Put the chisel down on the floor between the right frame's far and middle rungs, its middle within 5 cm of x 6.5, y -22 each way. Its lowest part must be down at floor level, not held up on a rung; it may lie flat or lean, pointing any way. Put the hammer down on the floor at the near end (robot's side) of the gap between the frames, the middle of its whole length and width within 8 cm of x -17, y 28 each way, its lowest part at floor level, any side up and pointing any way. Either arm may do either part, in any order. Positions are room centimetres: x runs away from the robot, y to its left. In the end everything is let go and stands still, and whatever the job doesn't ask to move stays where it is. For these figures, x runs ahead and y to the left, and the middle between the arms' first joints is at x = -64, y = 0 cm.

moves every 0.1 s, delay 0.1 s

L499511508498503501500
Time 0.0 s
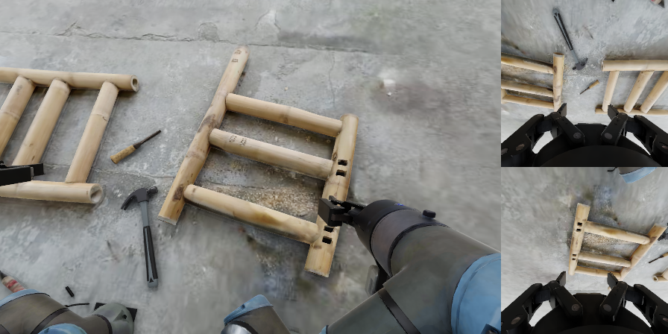C569 R543616277504588547401498512087 L377614299507587549401501512087

L499522517497506502500
L498537529494511504500
L498543533493513504500
L496553540491515505500
L496558543491516505500
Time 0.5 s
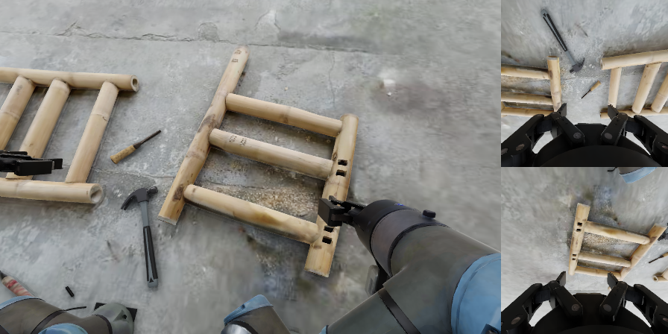C569 R543616277504588547401498512087 L376629311509591540404498527087

L496563547490517506490
L496563547490518506490
L496562548491518506484
L496561548491518506493
L496562547491518506488
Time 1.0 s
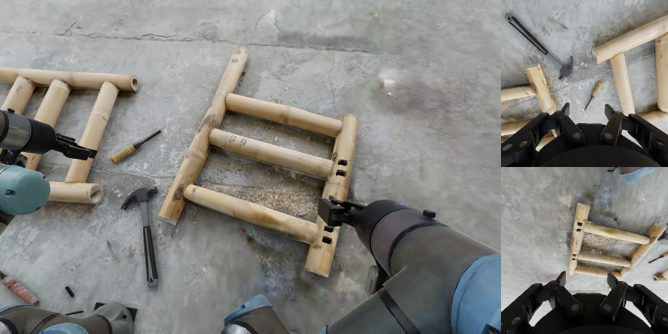C569 R543616277504588547401498512087 L374658332509597523416495553071

L496563546490518506494
L496566543490518506488
L496566541490518506493
L496564534491517506489
L496561528492515505495
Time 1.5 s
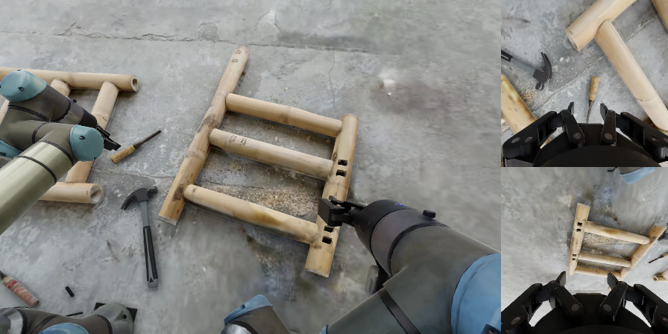C569 R543616277504588547401498512087 L373687351503600505435498576059

L497553518495510504495
L499546512497506502500
L500534506
L500528503
L500514501
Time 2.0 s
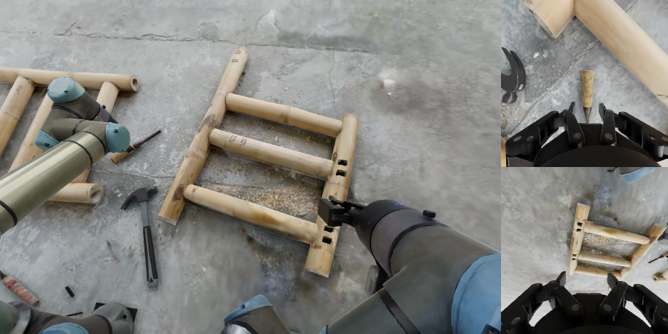C569 R543616277504588547401498512087 L372706357500600500442500582054

L500507500
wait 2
L499503499
L498505499
L498506499500499500500
L498505499500499500494
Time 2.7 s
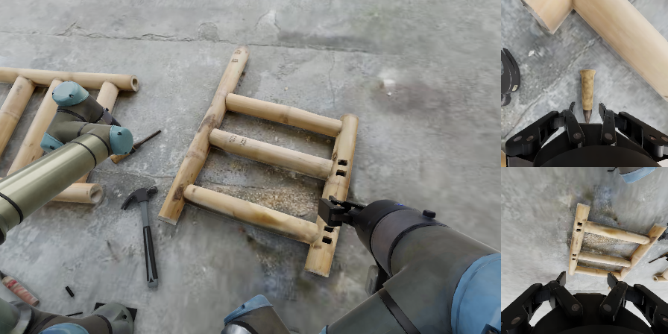C569 R543616277504588547401498512087 L372709357500600500442500582054

L499505499500498500494
L499504499499499500494
L499504499
L499503500
L499503501
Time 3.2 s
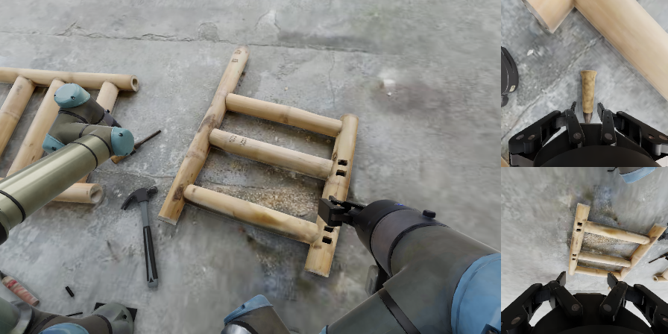C569 R543616277504588547401498512087 L371710356500600499441500581048

L499503501
L500503501
L500503500
L500502500
L500502500
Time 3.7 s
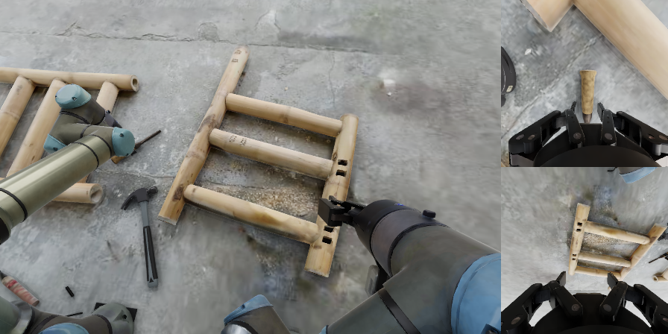C569 R543616277504588547401498512087 L371712356500600499441500581048

L500503500
L500503500
L500503500
L500503500
L500503500
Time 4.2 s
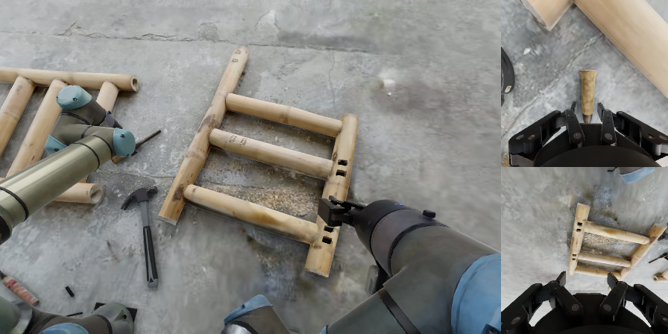C569 R543616277504588547401498512087 L371712356500600499441500581048

L500501500500500500460
L500500500500500500460
L500500500500500500460
L500500500500500500470
L500500500500500500472
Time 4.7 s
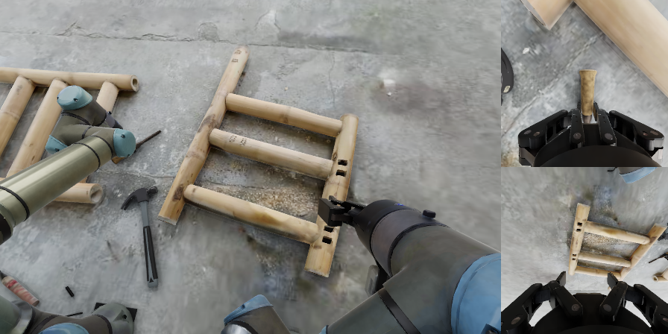C569 R543616277504588547401498512087 L371713356500600499441500581027

L500500500500500500472
L500490500500500500472
L500480500
L501463500
L501455501
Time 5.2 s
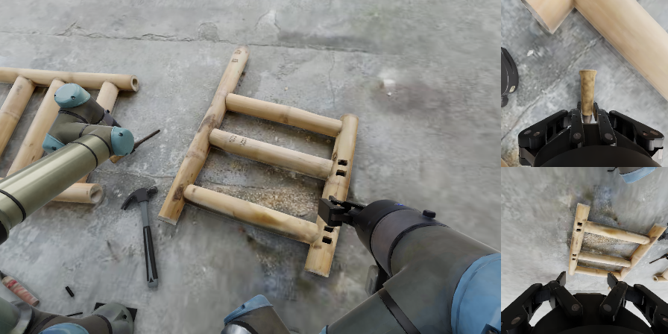C569 R543616277504588547401498512087 L371708356500600499441501581027

L518449502501503500490
L534449504501506500490
L557459505501510500490
L567470506501513500490
L576484506501515500490
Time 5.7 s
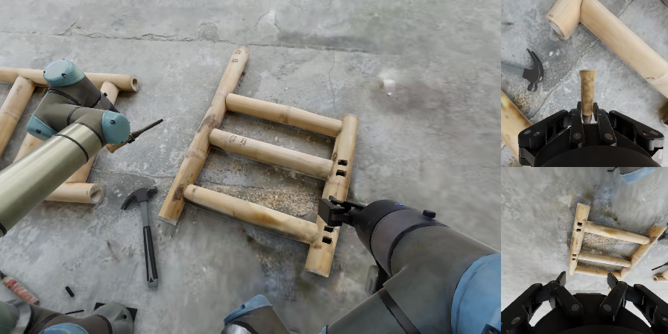C569 R543616277504588547401498512087 L388689357500600499450500587027

L577489506501515500490
L577495506500515500490
L578498506500515500490
L578499506500515500490
L578500505500515500490
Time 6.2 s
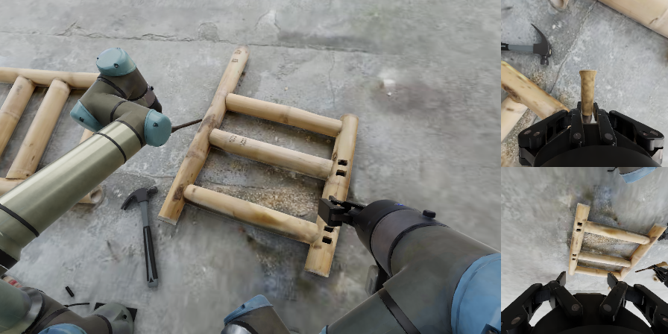C569 R543616277504588547401498512087 L423686359500600500472500596027

L577500505500515500490
L578500505500515500490
L578499505500515500490
L578499505500515500490
L578500506500515500490
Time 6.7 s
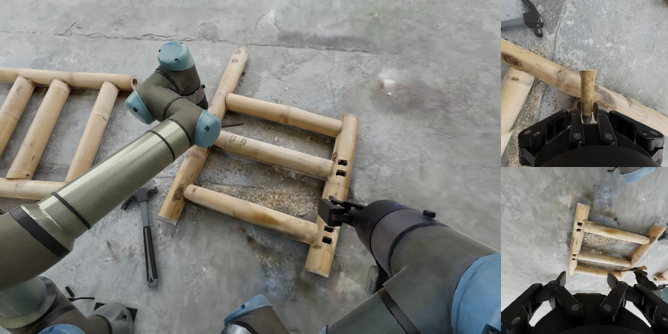C569 R543616277504588547401498512087 L455686361500600500493500600027

L578500505500515500490
L578500505500515500490
L577501505500515500490
L577505505500515500490
L577509505500515500490
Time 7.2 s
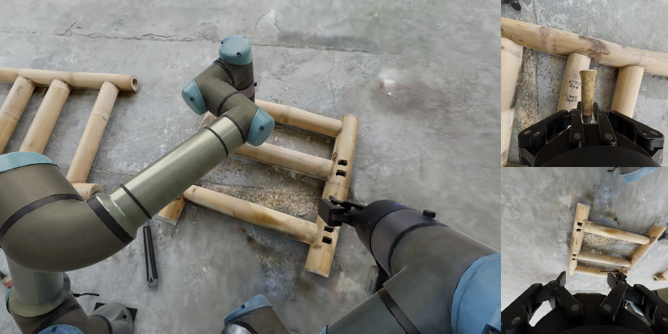C569 R543616277504588547401498512087 L490686364500600500517500599027

L568517504500514500490
L560524504500512500490
L536533502500507500490
L519537501
L504533500
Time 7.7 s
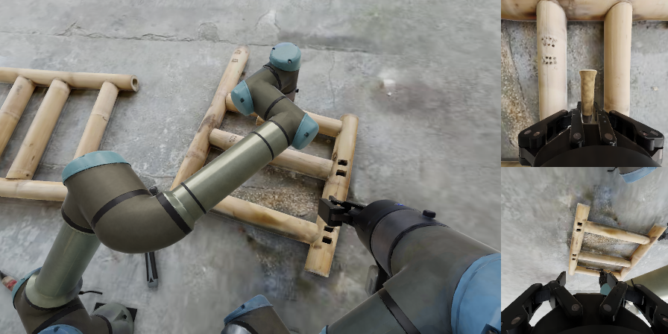C569 R543616277504588547401498512087 L516698365500600500534500594027

L502526500
L501513500
L500506499
hold
hold
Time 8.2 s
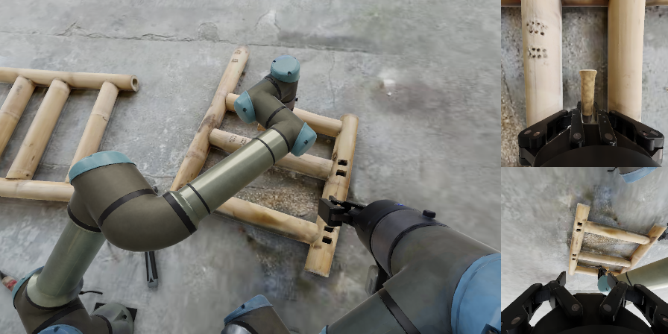C569 R543616277504588547401498512087 L516705365500600500534500594027

L501498500
L501498500
L501498500
L501498501
hold
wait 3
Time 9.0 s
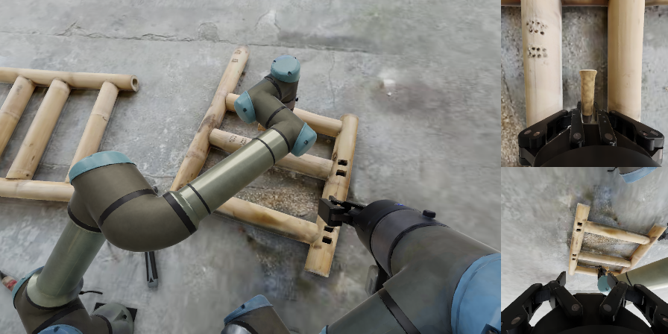C569 R543616277504588547401498512087 L517704365500600500534500594027

L499504499
L499508498
L499511498
L500509499
L500509499
L500510499
L500512499
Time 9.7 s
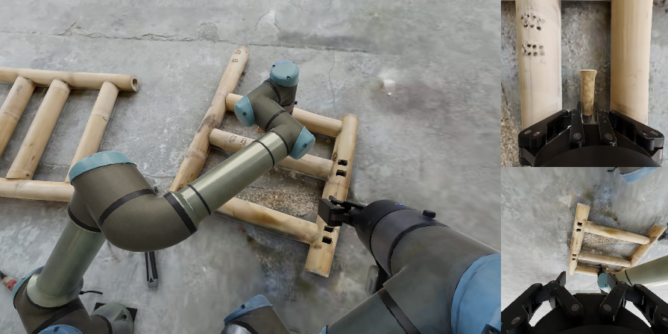C569 R543616277504588547401498512087 L516708365500600500534500594027

L501512500
L500510500500500500514
L500506500500500500510
L500503499500500500510
hold
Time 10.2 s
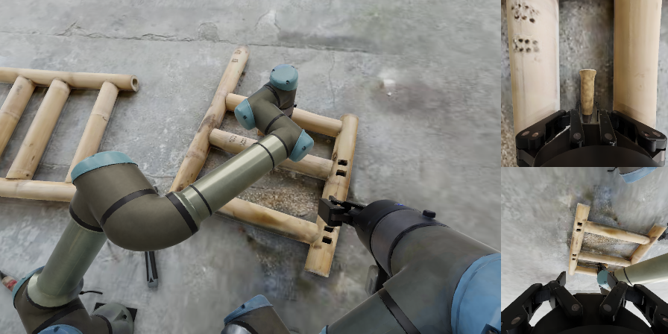C569 R543616277504588547401498512087 L516711365500600500534500594039

hold
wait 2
L500490500
L500478500
L499461499
L498452499
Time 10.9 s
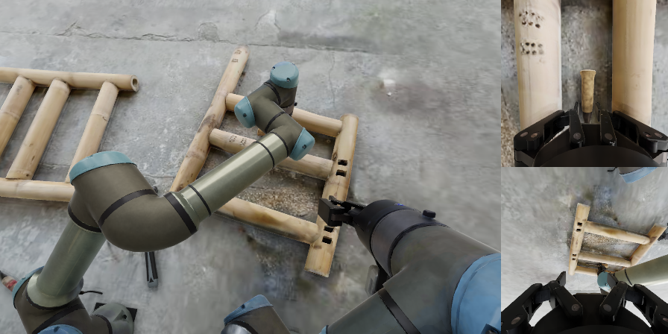C569 R543616277504588547401498512087 L516707364500600500534500594037

L481451487500504500500
L466454477500508500500
L447466464500512500507
L442476461500513500507
L437489457500514500511
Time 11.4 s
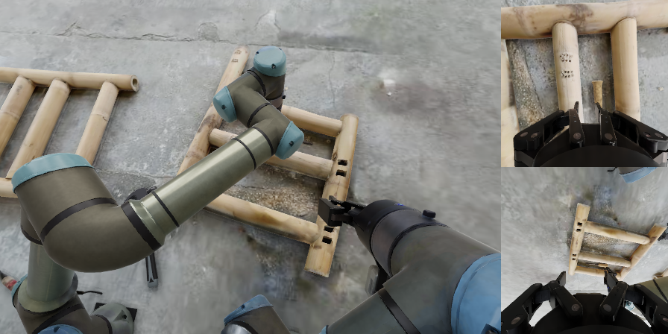C569 R543616277504588547401498512087 L500688353500600500545500589044

L437493457500514500500
L436497457500514500507
L436498457500514500500
L436498457500514500505
L436499456500514500500
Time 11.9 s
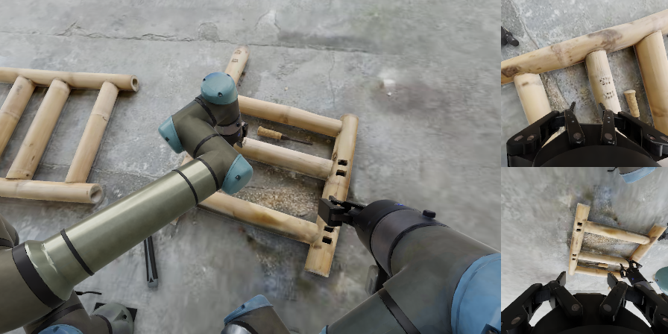C569 R543616277504588547401498512087 L471686333500600499564501577052

L436498456501514500500
L436499456501514500500
L436499457500514499500
L436499457500514500500
L436499456500514500500
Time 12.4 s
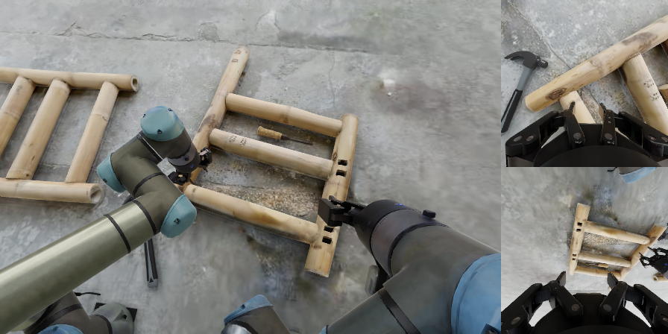C569 R543616277504588547401498512087 L445686315500600500578500563054

L437499456500513500500
L436501457500513500500
L437502457500514500500
L437508456500514500500
L438513457500514500500
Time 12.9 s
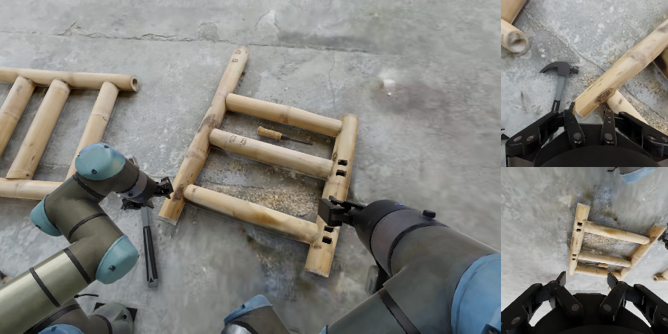C569 R543616277504588547401498512087 L413687293500600500590500543054

L447525463500513500500
L458534471500512500500
L477541484500508500500
L489541493500505500500
L498533500
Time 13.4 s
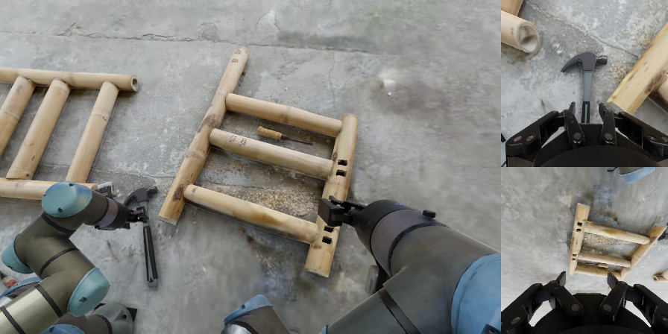C569 R543616277504588547401498512087 L397701282500600500596500528054

L499526500
L500513500
L499506499
hold
hold
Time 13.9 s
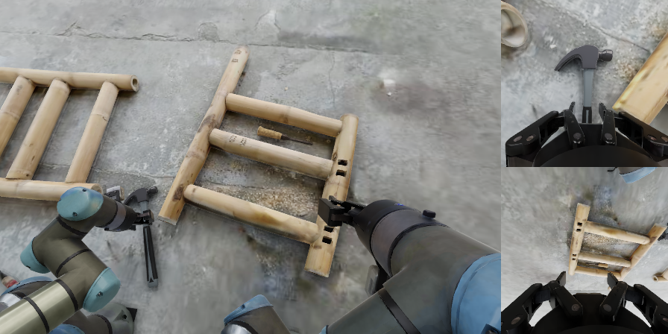C569 R543616277504588547401498512087 L397708282500600500596500527054

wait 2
L500502500
L501504500
L501505500
L501505500500501500494
L501505500500501500494
L502505500500501500494
L501504500
